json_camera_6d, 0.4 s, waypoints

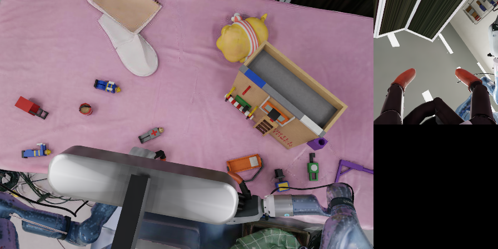R 91 151 937, -63 -73 -27, -74 47 48, 61, tips 29 91 128, 23 142 141, 4 69 73, -14 77 67, -32 79 67. L -88 147 1086, 48 37 79, 33 -91 23, 47, tips -17 89 124, -3 130 151, 7 71 81, 25 77 72, 45 80 77. Camera 1111, 0 -18 -98
{"right": {"position": [0.091, 0.151, 0.937], "rotation": [0.221, -0.503, 0.835, -0.742, 0.469, 0.479], "gripper": 0.061, "thumb": [0.029, 0.091, 0.128], "index": [0.023, 0.142, 0.141], "middle": [0.004, 0.069, 0.073], "ring": [-0.014, 0.077, 0.067], "little": [-0.032, 0.079, 0.067]}, "left": {"position": [-0.088, 0.147, 1.086], "rotation": [-0.813, -0.152, 0.562, 0.331, -0.915, 0.231], "gripper": 0.047, "thumb": [-0.017, 0.089, 0.124], "index": [-0.003, 0.130, 0.151], "middle": [0.007, 0.071, 0.081], "ring": [0.025, 0.077, 0.072], "little": [0.045, 0.080, 0.077]}}

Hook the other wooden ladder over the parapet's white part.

{"right": {"position": [0.087, 0.162, 0.934], "rotation": [0.154, -0.227, 0.962, -0.811, 0.526, 0.254], "gripper": 0.067, "thumb": [0.029, 0.091, 0.128], "index": [0.023, 0.142, 0.141], "middle": [0.004, 0.069, 0.073], "ring": [-0.014, 0.077, 0.067], "little": [-0.032, 0.079, 0.067]}, "left": {"position": [-0.084, 0.131, 1.030], "rotation": [-0.762, 0.032, 0.647, 0.289, -0.877, 0.384], "gripper": 0.000, "thumb": [-0.017, 0.089, 0.125], "index": [-0.003, 0.129, 0.151], "middle": [0.007, 0.071, 0.081], "ring": [0.025, 0.077, 0.072], "little": [0.045, 0.080, 0.077]}}
